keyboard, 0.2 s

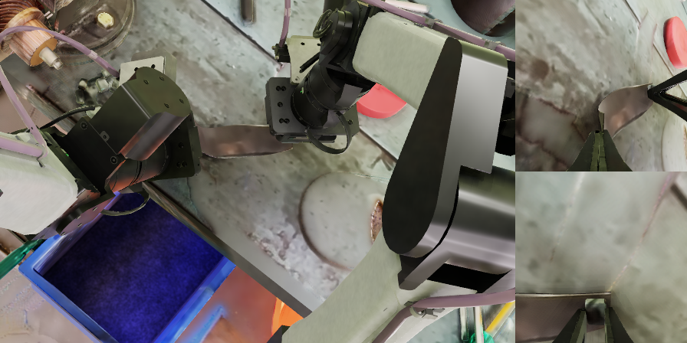R 272 689 356, 5 99 9, 99 -6 11, 11. L 143 671 323, 61 59 53, 73 -68 -8, 0. Camera 707, 29 88 38, 95 -32 0

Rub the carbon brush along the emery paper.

R> a20 r2 s5 k1 j4 x11
